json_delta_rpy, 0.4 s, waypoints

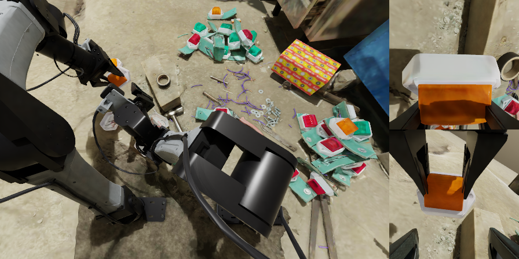R 348 212 153, 87 48 -13, 48 -75 46, 60. L 401 260 159, 24 -35 -91, 48 -77 42, 42. Camera 62 -2 563, 37 0 -93, 1 -100 1

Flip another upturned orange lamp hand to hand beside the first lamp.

{"right": {"position": {"x": 0.6, "y": 9.0, "z": 12.1}, "rotation": {"roll": 3.8, "pitch": -3.5, "yaw": 2.8}, "grip": 0.98}, "left": {"position": {"x": -7.4, "y": -4.8, "z": 2.7}, "rotation": {"roll": -2.4, "pitch": 3.0, "yaw": 3.0}, "grip": 0.00}}
